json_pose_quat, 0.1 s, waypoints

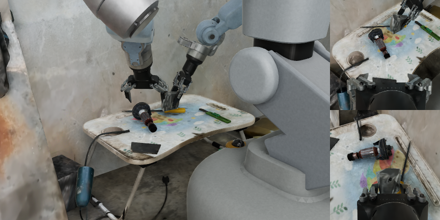R 496 -37 66, 19 42 -88, 91 -41 0, 54. L 341 197 157, 36 -37 -86, -69 -72 2, 98. Camera -593 865 581, 73 -58 -37, -62 -78 0
{"right": {"position": [0.496, -0.037, 0.066], "rotation": [0.129, -0.814, -0.529, -0.202], "gripper": 0.054}, "left": {"position": [0.341, 0.197, 0.157], "rotation": [0.108, 0.896, -0.355, 0.245], "gripper": 0.098}}

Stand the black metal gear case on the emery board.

{"right": {"position": [0.452, -0.008, 0.077], "rotation": [0.147, -0.776, -0.582, -0.194], "gripper": 0.014}, "left": {"position": [0.357, 0.159, 0.151], "rotation": [0.142, 0.845, -0.452, 0.247], "gripper": 0.091}}
